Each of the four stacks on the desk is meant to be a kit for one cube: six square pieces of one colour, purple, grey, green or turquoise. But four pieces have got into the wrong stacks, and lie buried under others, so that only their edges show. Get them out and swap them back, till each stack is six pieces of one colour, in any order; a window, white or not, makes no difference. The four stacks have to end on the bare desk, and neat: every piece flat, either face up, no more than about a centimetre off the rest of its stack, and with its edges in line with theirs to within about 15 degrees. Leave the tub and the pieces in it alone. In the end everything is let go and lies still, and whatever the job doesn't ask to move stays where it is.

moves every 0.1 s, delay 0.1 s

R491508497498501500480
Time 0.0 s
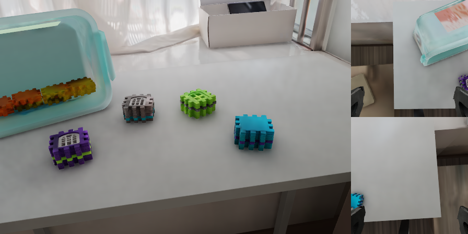C530 R581485354495588548600501508090 L402485336492589546599502513090

R482515495497502500480
R473523491495503501489
R470524489496505501500
R472522489497508501500
R472522490497509501500
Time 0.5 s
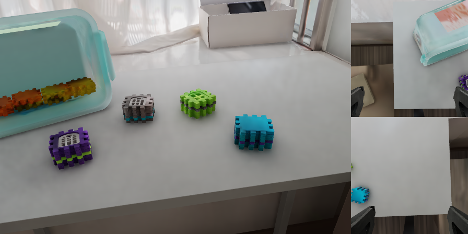C530 R572494351494591541600502509070 L402485336492589546599502513090

R473523491497510501500
R472524492497510501500
R481516494499509501500
R480516494499510501500
R478519494498510500500
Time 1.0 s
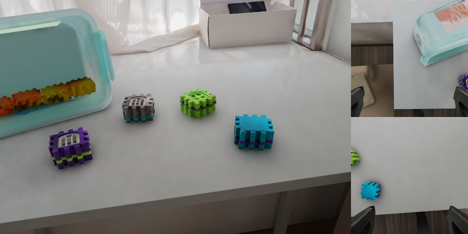C530 R560503347496594535600503504070 L402485336492589546599502513090

R472525491496509500500
R479521494496508500500
R481522495496509500500
R478524494496509499500
R472529491495508499500
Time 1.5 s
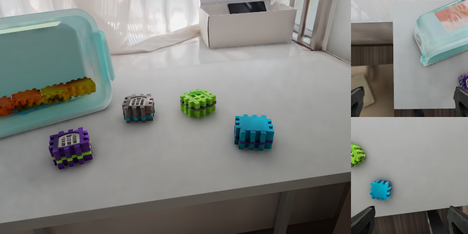C530 R549511344497595530600504498070 L402485336492589546599502513090

R479523493496507499500
R481524495496508499500
R480526495496509499500
R476533492494508499500
R483527493495507499500
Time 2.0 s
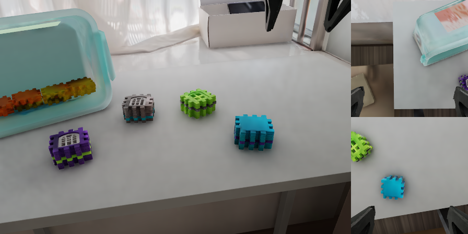C530 R538522341498597524600503493070 L402485336492589546599502513090

R486529495495507499500
R487532495494507500500
R486538493492506499500
R489534493492506499500
R492527494494505500500
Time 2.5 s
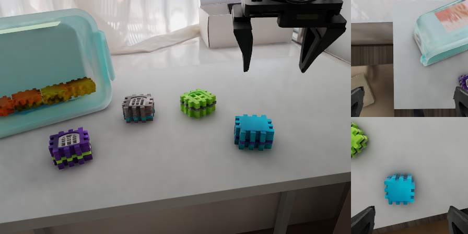C530 R532535340502599516599501486070 L402485336492589546599502513090

R495522495495504500500
R497521495495502500500
R498519494495502499500
R499517494496501499500
R500512494496501499500
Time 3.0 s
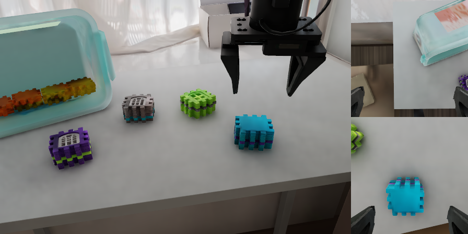C530 R529542340501599512598501483070 L402485336492589546599502513090

R501512494497501499500
R501512493497501499500
R502513493497501498500
R502513493497500498500
R502510493497500498500
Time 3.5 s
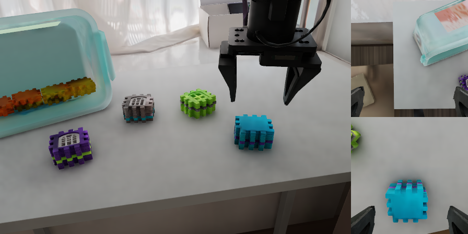C530 R529546340500599512598502482070 L402485336492589546599502513090

R503507493497500498500
R503505493497500498500
R503505493497500498500
R503505493497500498500
R503505492497500498500
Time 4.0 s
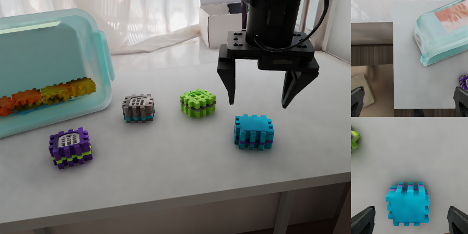C530 R528547340500599512598502482070 L402485336492589546599502513090

R503504493497500498500
R503502495498500498500
R503501497
R502500498
R502500499
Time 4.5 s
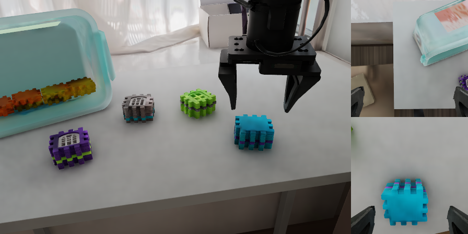C530 R529548339501600510598500482070 L402485336492589546599502513090

hold
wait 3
R496502497500499500500
R491505493500497500500
R491510492500497500500
R492513495
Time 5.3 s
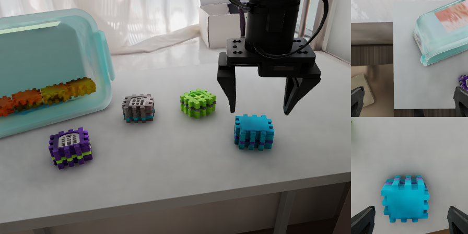C530 R528549337502600508599499484070 L402485336492589546599502513090

R495514500
R495512504
R495510505
R495509505502500502500
R496509504
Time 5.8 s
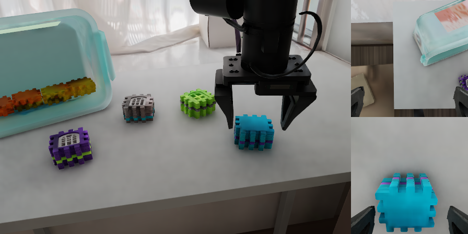C530 R527554335503600507599498485070 L402485336492589546599502513090

R496509504
R497507504
R496506504
R496503504
R497502503
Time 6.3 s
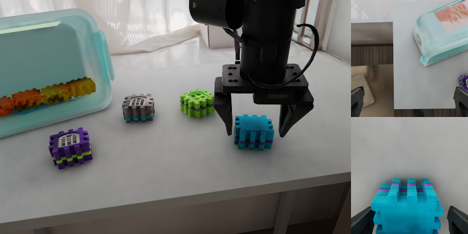C530 R527557335503600508599498485070 L402485336492589546599502513090

R497501503
R497501503
R498500503
R498500503
R498500502
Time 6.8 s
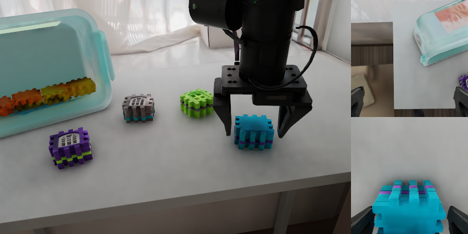C530 R527557336502600508599499485070 L402485336492589546599502513090

R499500502
hold
hold
hold
hold
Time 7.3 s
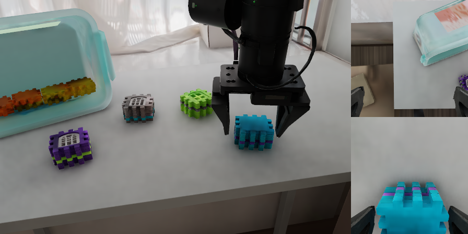C530 R526557336501600509599500485070 L402485336492589546599502513090

R500500500500500500467
R500500500500500500467
R501500500500500500483
R500500500500500500491
R500500500500500500491
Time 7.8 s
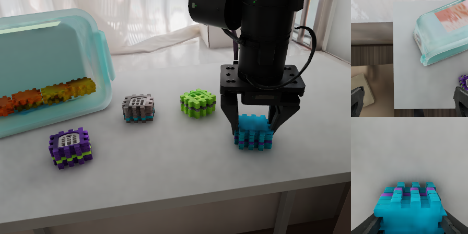C530 R526557336502600509599500485046 L402485336492589546599502513090

R500500499500500500491
R500488500
R499476500
R485470499500497500490
R469465501502493501490
R462468501502492502490
R461478499501492501490
R464489497499493499490
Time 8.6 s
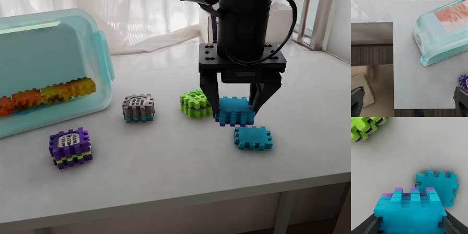C530 R517548336499599510600501493046 L402485336492589546599502513090

R461494495499493498490
R469494496499495499490
R467492498500495499490
R465492499500495499490
R457492499500493500490
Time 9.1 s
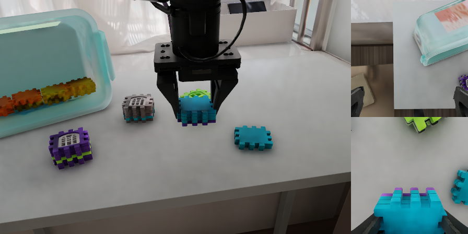C530 R504547335500600509600500502046 L402485336492589546599502513090

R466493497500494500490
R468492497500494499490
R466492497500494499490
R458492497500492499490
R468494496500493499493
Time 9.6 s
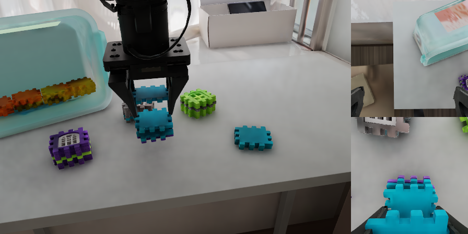C530 R485546336498600510599501512040 L402485336492589546599502513090

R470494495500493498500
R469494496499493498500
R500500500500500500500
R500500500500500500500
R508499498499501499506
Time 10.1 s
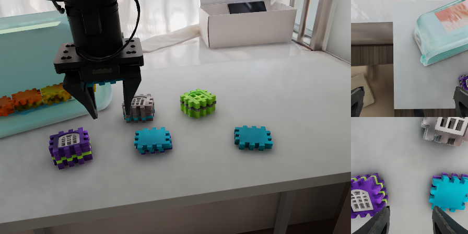C530 R477548334499600509598499518041 L402485336492589546599502513090

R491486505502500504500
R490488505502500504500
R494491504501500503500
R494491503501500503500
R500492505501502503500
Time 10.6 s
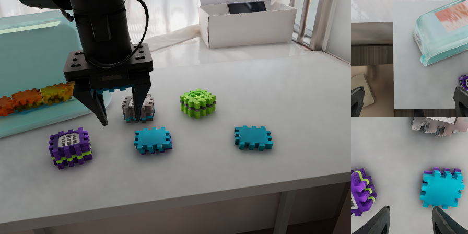C530 R478548334500600508598499517041 L402485336492589546599502513090

R506495506501504503500
R513498507501505502500
R517499506501506502500
R515495506502506503500
R509492505503505504500
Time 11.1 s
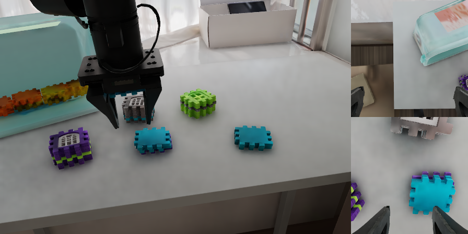C530 R483550335502600508599497514041 L402485336492589546599502513090

R505492505503504505500
R504495504503504504500
R505497504502504503500
R505497504502504503500
R505496504502504503500
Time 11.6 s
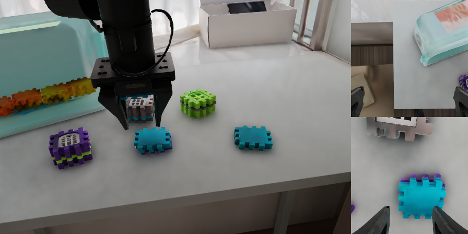C530 R485552336500600508600499510041 L402485336492589546599502513090

R505496503502504503500
R502493502502503503500
R501491502502502503500
R500490502502502503500
R500490502502502503500
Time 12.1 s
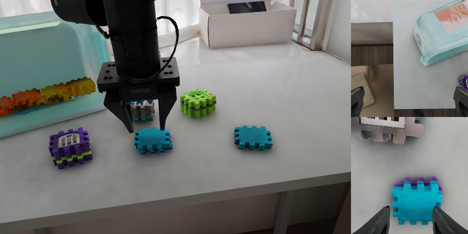C530 R487553336500600508600499507041 L402485336492589546599502513090

R501491502502502502500
R501491501502501502500
R501492501
R501495501
R501499501
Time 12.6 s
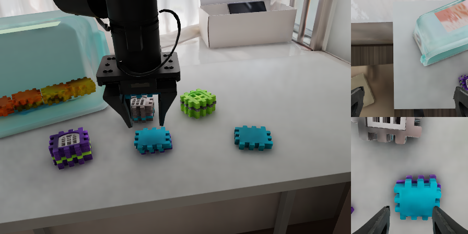C530 R486551336497599510600502506041 L402485336492589546599502513090

R501501501
R502502501
hold
hold
hold
hold
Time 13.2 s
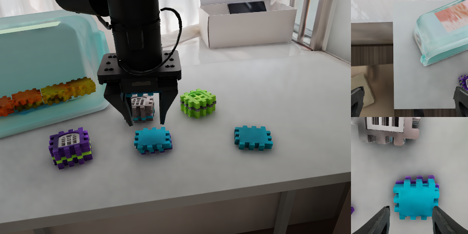C530 R487551337498599510600502506041 L402485336492589546599502513090

hold
R501504499
R501507499499500499500
R502509499
R501510499
R502511498
R502512498498500498500
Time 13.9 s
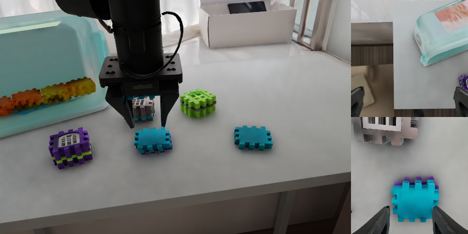C530 R487552337498599510600501506041 L402485336492589546599502513090

R502512498
R501511499498500498514
R501511498
R501510498498500498496
R501510498498500498487
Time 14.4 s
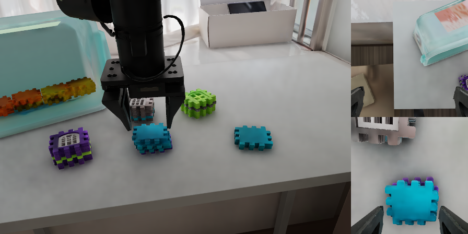C530 R488553337498599511600501506051 L402485336492589546599502513090

R501510498498500498493
R501510498498500498500
R501510498
R501507499
R500503499
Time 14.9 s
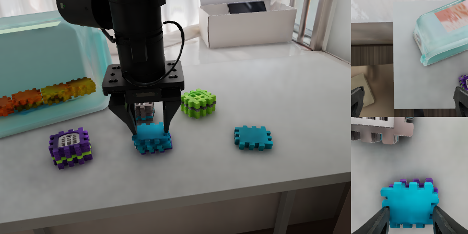C530 R488555336500600510600500506041 L402485336492589546599502513090

R499502499
R500502499
R500502499
R500502499
R499502499
R499502499
hold
hold
hold
R500501499500500500505
R500501499500500500505
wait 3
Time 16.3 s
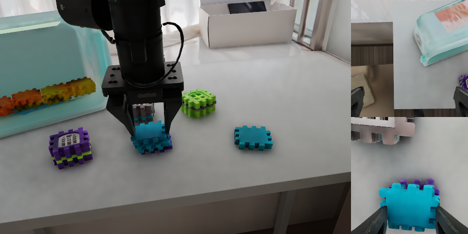C530 R488555336499600509600500506046 L402485336492589546599502513090

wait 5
R501501500500500499508
R501501500500500499508
hold
R502499500
R503498500
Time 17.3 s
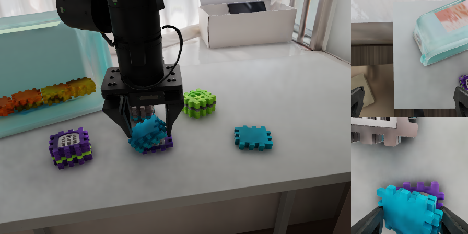C530 R487556336499600509600500505053 L402485336492589546599502513090

R502496500
R501496500500500500521
R500496501501500500521
R499496501501500501511
R498496502
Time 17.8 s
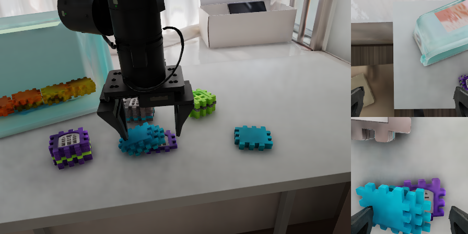C530 R489556336501600508600499505074 L402485336492589546599502513090

R498496502
R498496502
R498496502
R498496502
R498496502
R498496501
R498497501
R498497501
R498497501
R499497501
R499497501
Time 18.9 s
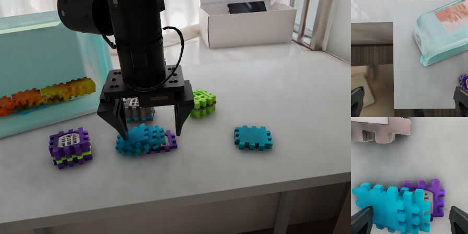C530 R488556336501600509600499505074 L402485336492589546599502513090

R499498500
hold
hold
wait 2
R500489499499500499496
R499478499
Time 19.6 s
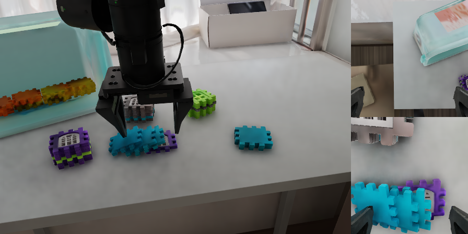C530 R488555336500600509600500505073 L402485336492589546599502513090

R498475500500493500500
R495476501500487501500
R496483500500480500500
R496489499499475499500
R495492498499472499500
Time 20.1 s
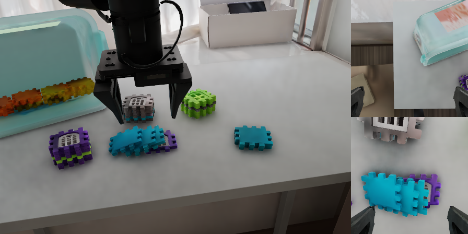C530 R488549337499600510599500516070 L402485336492589546599502513090

R494492498499471500500
R491491499499471501500
R490491499499470501500
R488491499499470502500
R488492498498470501500
